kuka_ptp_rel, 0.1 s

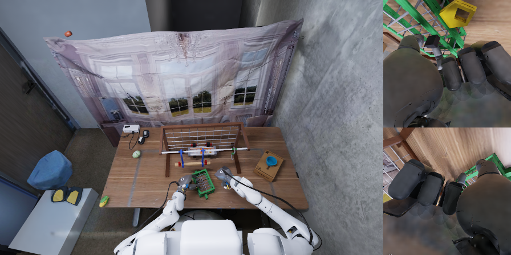R joints -58 -58 -20 -144 -55 -7 57, 410 -129 163, 10 -24 -97, -92 -40 1, 28, tips -50 -149 230, -48 -185 232, -17 -147 130, 6 -146 128, 25 -145 122. L joints 63 41 41 -130 23 44 5, 440 26 85, 9 -51 -86, 92 37 -13, 22, tips -77 149 217, -77 179 218, -37 148 124, -17 150 124, 3 154 118. Camera -89 39 1346, 63 2 -77, 0 -100 -3

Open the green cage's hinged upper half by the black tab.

R: PTP_REL {A1 1.72, A2 1.79, A3 -2.22, A4 0.36, A5 -1.64, A6 -0.18, A7 1.38}
R: GRIP(26.9)
L: PTP_REL {A1 0.54, A2 1.22, A3 -1.22, A4 -2.02, A5 -0.52, A6 0.83, A7 -0.84}
L: GRIP(24.2)
